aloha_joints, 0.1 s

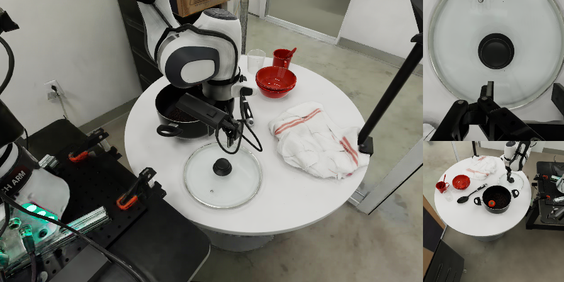R joints -7 34 -8 -138 11 169 -21, 436 -145 120, -1 -2 -100, 6 100 -2, 70. Camera 66 -430 648, 49 43 -76, 62 -78 -4
[-0.126, 0.595, -0.140, -2.402, 0.190, 2.945, -0.374, 0.79]

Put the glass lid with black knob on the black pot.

[-0.298, 0.638, -0.067, -2.440, 0.192, 3.038, -0.505, 0.79]
